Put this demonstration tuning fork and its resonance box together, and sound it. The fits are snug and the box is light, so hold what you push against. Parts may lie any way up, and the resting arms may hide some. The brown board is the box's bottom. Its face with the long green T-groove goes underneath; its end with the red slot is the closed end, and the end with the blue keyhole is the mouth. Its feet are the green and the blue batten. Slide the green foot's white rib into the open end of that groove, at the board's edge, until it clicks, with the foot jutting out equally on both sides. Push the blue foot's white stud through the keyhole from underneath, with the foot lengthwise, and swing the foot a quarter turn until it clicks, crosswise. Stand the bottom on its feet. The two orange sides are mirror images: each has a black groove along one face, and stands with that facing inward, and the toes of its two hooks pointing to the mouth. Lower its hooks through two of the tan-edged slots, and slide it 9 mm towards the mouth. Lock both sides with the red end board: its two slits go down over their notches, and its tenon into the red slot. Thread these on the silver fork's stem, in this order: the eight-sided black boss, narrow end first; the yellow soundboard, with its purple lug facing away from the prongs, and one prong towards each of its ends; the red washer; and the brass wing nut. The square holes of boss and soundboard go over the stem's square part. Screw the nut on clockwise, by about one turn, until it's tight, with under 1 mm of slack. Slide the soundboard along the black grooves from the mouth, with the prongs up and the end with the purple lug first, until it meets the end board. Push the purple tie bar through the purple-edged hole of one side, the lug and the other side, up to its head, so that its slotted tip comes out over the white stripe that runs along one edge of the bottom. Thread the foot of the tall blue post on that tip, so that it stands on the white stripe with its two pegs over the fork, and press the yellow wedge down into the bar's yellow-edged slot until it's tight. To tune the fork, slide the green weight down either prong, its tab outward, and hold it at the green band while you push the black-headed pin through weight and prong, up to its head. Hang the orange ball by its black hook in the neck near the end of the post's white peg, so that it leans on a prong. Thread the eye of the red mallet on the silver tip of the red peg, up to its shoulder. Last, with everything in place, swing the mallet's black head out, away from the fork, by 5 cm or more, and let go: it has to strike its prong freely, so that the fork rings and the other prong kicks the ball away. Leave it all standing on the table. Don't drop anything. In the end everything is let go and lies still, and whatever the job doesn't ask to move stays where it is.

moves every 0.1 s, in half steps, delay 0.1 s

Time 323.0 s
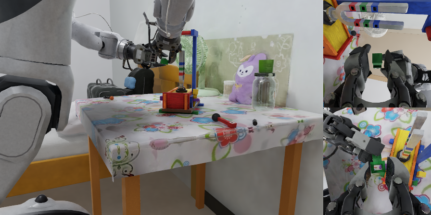C512 R501505480492555583599515500026e510437355 L502507485590524463522403489019e381464548

L498500496500500500492
L498500496500500500492
L498500496499500502492
hold
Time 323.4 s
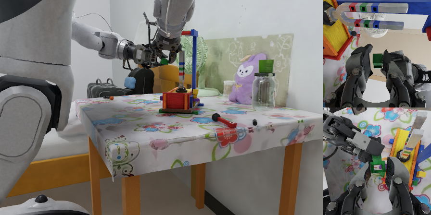C512 R501505480492555583599515500026e510437355 L502508485590525463522403488016e382464548

hold
hold
hold
R502500501500500500514
R502500501500500500511
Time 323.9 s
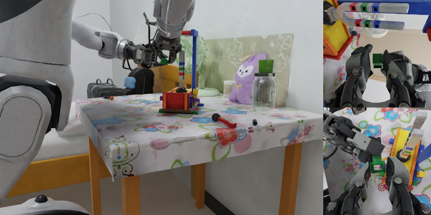C512 R501505480492555583599515500027e510437355 L502508485590525463522403489016e382464548

R500500500500500500508
R501498498
R505486480
R507474460499498497500
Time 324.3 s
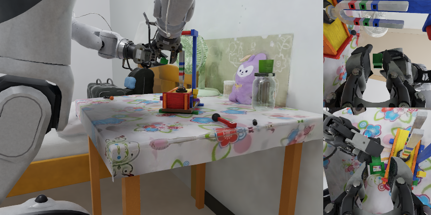C512 R501505479491555583599515501035e510436354 L501507485589525463522403489016e382464548

R531476454499494490493
R549482455498492483493
R584492447495492472500
R602498439492492465500
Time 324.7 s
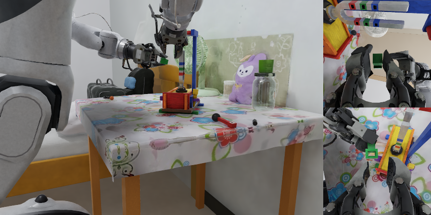C512 R506501471491556582600506507030e506433347 L501507485589525463522403489016e382464548

R623514430487502467500
R627526428485510470500
R623546428480520479500
R614562430477526487500
